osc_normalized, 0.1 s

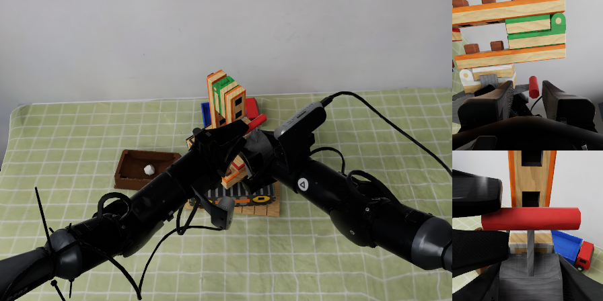R 335 -18 230, 71 62 -33, 66 -75 0, 41. L 318 3 277, 70 -72 -1, -6 -8 99, 35. Camera 13 -3 711, 54 5 -84, 1 -100 -5

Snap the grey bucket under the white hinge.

[0.000, 0.000, 0.000, 0.000, 0.000, 0.000, 0.31, -0.016, 0.014, -0.001, 0.000, 0.000, 0.000, 0.32]
